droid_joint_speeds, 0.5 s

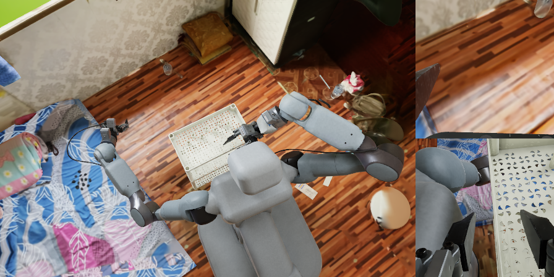R joints 145 52 -130 126 129 -22 -64, 158 30 847, -3 83 -56, 100 4 0, 43. L joints 39 -45 -31 -70 -15 35 46, 661 456 378, 75 -30 -59, -37 -93 -1, 101. Camera -99 204 2017, 27 -10 -96, -39 -92 -2

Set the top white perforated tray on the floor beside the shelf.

[-0.12, 0.17, 0.17, 0.02, 0.09, 0.07, 0.08, 0.59, 0.00, 0.00, 0.00, 0.00, 0.00, 0.00, 0.00, 0.00]
